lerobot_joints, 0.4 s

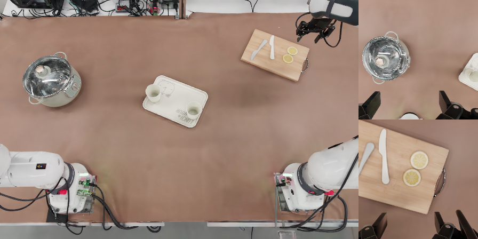R joints -3 17 -3 -104 -1 120 4, 620 -591 214, -4 -4 -100, -14 -99 4, 73. L joints 1 -1 -5 -84 2 81 -9, 525 505 513, -5 4 -100, 9 -99 -4, 85. Camera -87 11 1048, 35 1 -94, 0 -100 -1
{"right_j1.pos": -3.1, "right_j2.pos": 17.0, "right_j3.pos": -2.8, "right_j4.pos": -104.3, "right_j5.pos": -1.4, "right_j6.pos": 120.2, "right_j7.pos": 4.4, "right_grip.pos": 87, "left_j1.pos": 0.6, "left_j2.pos": -0.7, "left_j3.pos": -5.4, "left_j4.pos": -83.6, "left_j5.pos": 1.9, "left_j6.pos": 80.6, "left_j7.pos": -8.9, "left_grip.pos": 100}

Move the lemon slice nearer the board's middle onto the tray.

{"right_j1.pos": -4.1, "right_j2.pos": 25.4, "right_j3.pos": -2.1, "right_j4.pos": -103.0, "right_j5.pos": 0.6, "right_j6.pos": 128.8, "right_j7.pos": 0.0, "right_grip.pos": 87, "left_j1.pos": 0.6, "left_j2.pos": -0.7, "left_j3.pos": -5.4, "left_j4.pos": -83.6, "left_j5.pos": 1.9, "left_j6.pos": 80.6, "left_j7.pos": -8.9, "left_grip.pos": 100}
